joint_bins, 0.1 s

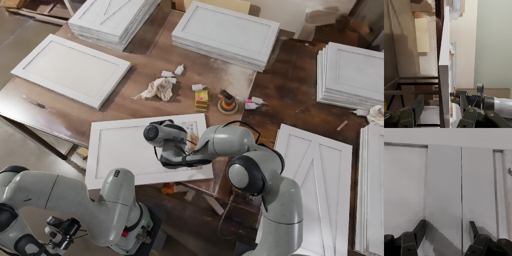R joints 23 55 43 -94 -70 128 72, 411 290 26, 33 -2 -95, 43 -89 17, 65. L joints 104 61 26 -122 -55 72 103, -3 542 7, 100 -10 0, 0 0 100, 56. Camera -43 -15 1203, 44 17 -88, 36 -93 0

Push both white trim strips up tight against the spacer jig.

127 127 128 126 128 129 128 187 128 128 128 128 128 128 128 159
